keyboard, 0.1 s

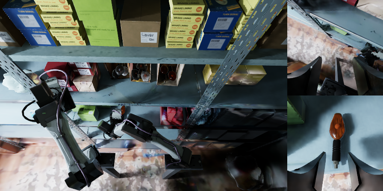R -174 1057 477, 10 39 92, 99 2 -12, 42. L -382 671 371, -28 68 67, 92 -1 39, 59. Camera 1143, 0 84 54, 100 -1 0

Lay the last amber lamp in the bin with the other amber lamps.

-
